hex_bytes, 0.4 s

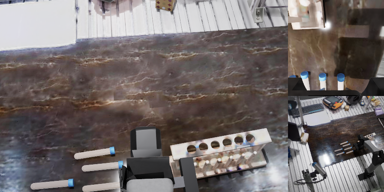R -40 748 178, -3 99 13, 13 13 -98, 42. Camera 805, 0 86 50, 100 0 0

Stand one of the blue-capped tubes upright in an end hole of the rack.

80083E8C67587ED8016F2
